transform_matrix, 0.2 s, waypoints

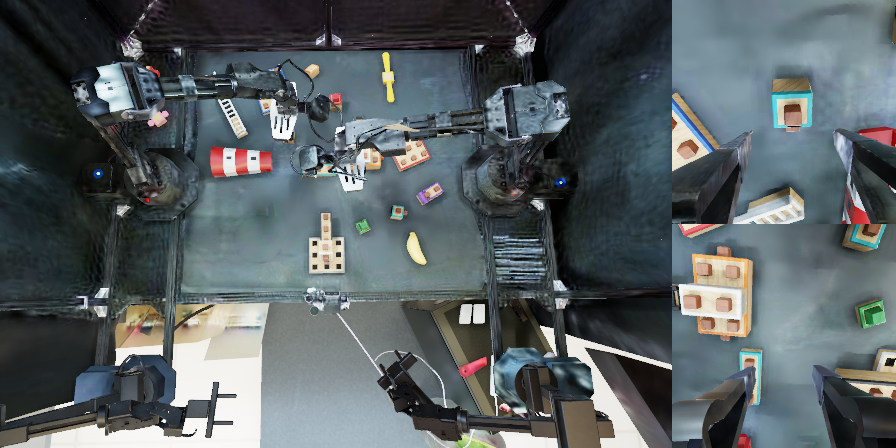R -8 -47 128, 1 1 -100, -100 -9 -1, 47. L 141 120 71, 0 1 -100, -100 8 0, 53. Camera -310 -5 1035, 19 -1 -98, -1 -100 1
right matrix: 0.094 -0.996 0.006 -0.008 -0.996 -0.093 0.011 -0.047 -0.010 -0.006 -1.000 0.128; gripper: 0.047
left matrix: -0.077 -0.997 0.002 0.141 -0.997 0.077 0.015 0.120 -0.015 -0.001 -1.000 0.071; gripper: 0.053

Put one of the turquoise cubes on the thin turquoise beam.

right matrix: 0.094 -0.996 0.006 -0.008 -0.996 -0.094 0.012 -0.047 -0.011 -0.007 -1.000 0.128; gripper: 0.048
left matrix: -0.071 -0.998 0.002 0.137 -0.997 0.071 0.009 0.118 -0.009 -0.001 -1.000 0.043; gripper: 0.054
